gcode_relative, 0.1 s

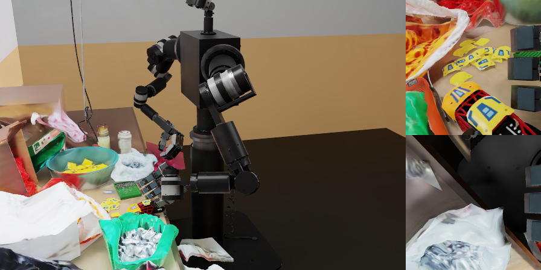R 123 -314 51, 58 -1 -82, -2 -100 0, 74, tips -111 -55 137, -131 -139 139, -105 -158 137, -81 -176 130. L 291 196 56, 84 9 -54, 17 -98 9, 47, tips -109 63 133, -113 118 134, -87 135 133, -64 154 126. Base. Head 0 68. Camera 570 1756 911, -29 -89 -34, -95 31 0

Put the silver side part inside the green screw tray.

T1 G91 G1 X0.0 Y0.0 Z0.0 A0.0 B0.0 C0.0 S73.3
T2 G91 G1 X0.0 Y0.0 Z0.0 A0.0 B0.0 C0.0 S52.8
T2 M100 (index) -1.0 1.2 0.3
T2 M100 (middle) -1.7 2.3 0.3
T2 M100 (ring) -1.2 1.7 0.1
